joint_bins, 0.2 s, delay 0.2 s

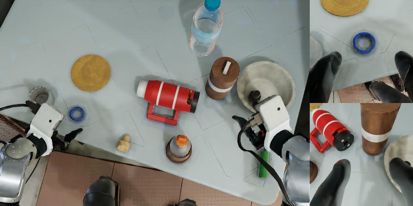R joints -25 -51 -3 -5 22 54 53, 347 -187 117, 63 56 -55, 65 -76 -3, 40. L joints 2 37 9 -24 -20 59 -34, 287 208 43, 66 -33 -67, -45 -89 0, 61. Camera 87 -28 937, 30 4 -95, 15 -99 0

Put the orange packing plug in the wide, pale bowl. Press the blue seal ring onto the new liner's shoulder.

130 128 132 116 136 113 150 148 128 128 128 128 128 128 128 218
